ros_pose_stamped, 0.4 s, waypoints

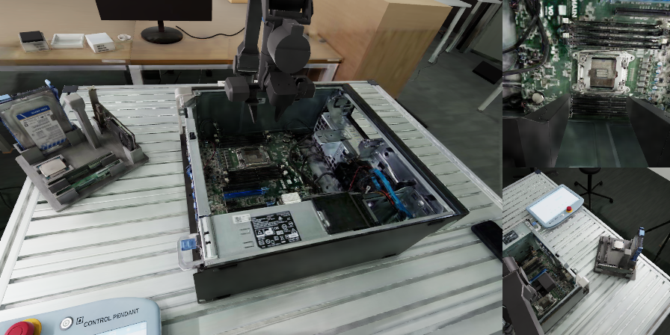R 268 197 147, 7 8 -99, 68 -73 -1, 49. Camera 710 349 483, -63 -24 -74, -47 87 13
pose: {position: {x: 0.2677, y: 0.1971, z: 0.1475}, orientation: {x: -0.929, y: -0.367, z: -0.045, w: 0.024}}
gripper: {position: 0.0492}

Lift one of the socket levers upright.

pose: {position: {x: 0.2324, y: 0.1926, z: 0.0829}, orientation: {x: -0.930, y: -0.367, z: -0.004, w: 0.005}}
gripper: {position: 0.0000}
